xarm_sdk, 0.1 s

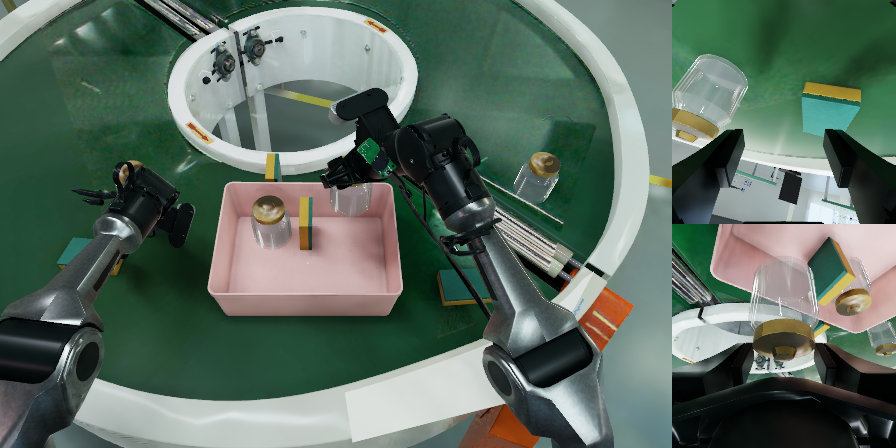R 524 -34 211, 57 34 -75, -52 86 -1, 58. L 502 369 78, 34 53 -77, -94 21 -27, 70. Camera 16 5 756, 58 -2 -81, -1 -100 2
right.set_servo_cartesian([523.9, -34.0, 211.0, -179.5, 41.3, -148.5])
right.set_gripper_position(691)
left.set_servo_cartesian([502.4, 369.3, 78.4, -160.5, 34.7, -91.1])
left.set_gripper_position(846)

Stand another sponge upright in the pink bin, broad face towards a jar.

right.set_servo_cartesian([521.4, -33.0, 224.6, -179.7, 43.1, -148.5])
right.set_gripper_position(642)
left.set_servo_cartesian([484.9, 411.9, 72.8, -175.3, 45.1, -101.6])
left.set_gripper_position(850)
